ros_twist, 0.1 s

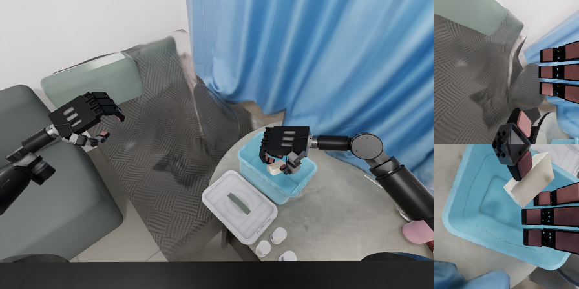R 572 -256 198, -48 56 -68, 87 21 -44, 30, tips -26 92 160, -24 140 167, -39 139 124, -37 158 98. L 703 439 282, -10 -85 -51, -96 22 -17, 69, tips -26 -97 158, -16 -169 179, -22 -192 155, -23 -209 125. Base. Camera 114 1 917, 62 -1 -79, 0 -100 1

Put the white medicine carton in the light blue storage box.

right_twist: {linear: {x: 0.027, y: -0.036, z: -0.197}, angular: {x: 0.03, y: 0.02, z: 0.01}}
right_gripper: {position: 0.028}
right_thumb: {thumb_x: 0.000, thumb_y: 0.000, thumb_z: 0.000}
right_index: {index_x: 0.000, index_y: 0.000, index_z: 0.000}
right_middle: {middle_x: 0.000, middle_y: 0.000, middle_z: 0.000}
right_ring: {ring_x: 0.000, ring_y: 0.000, ring_z: 0.000}
left_twist: {linear: {x: 0.000, y: 0.000, z: 0.000}, angular: {x: 0.00, y: 0.00, z: 0.00}}
left_gripper: {position: 0.068}
left_thumb: {thumb_x: 0.000, thumb_y: 0.000, thumb_z: 0.000}
left_index: {index_x: 0.000, index_y: 0.000, index_z: 0.000}
left_middle: {middle_x: 0.000, middle_y: 0.000, middle_z: 0.000}
left_ring: {ring_x: 0.000, ring_y: 0.000, ring_z: 0.000}
cmd_vel: {linear: {x: 0.000, y: 0.000}, angular: {z: 0.00}}
